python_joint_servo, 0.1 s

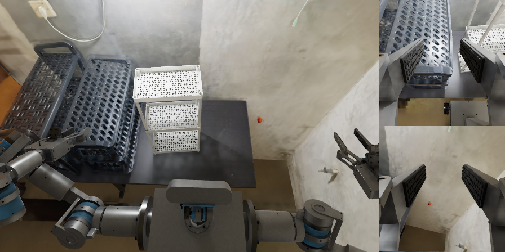R joints 146 30 -52 -112 124 96 20, 257 -473 682, 94 -1 -33, 9 -95 29, 50. L joints -50 39 -50 -118 -120 132 -81, 294 438 609, 75 -2 -66, 0 -100 3, 50. Camera -105 6 1318, 52 3 -86, 3 -100 -2
right.servo_j([2.541, 0.530, -0.909, -1.951, 2.170, 1.676, 0.347])
right.gripper.move(0.050)
left.servo_j([-0.868, 0.681, -0.868, -2.056, -2.102, 2.297, -1.410])
left.gripper.move(0.050)

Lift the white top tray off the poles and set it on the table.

right.gripper.move(0.051)
left.servo_j([-0.852, 0.738, -0.804, -2.001, -2.035, 2.252, -1.397])
left.gripper.move(0.051)
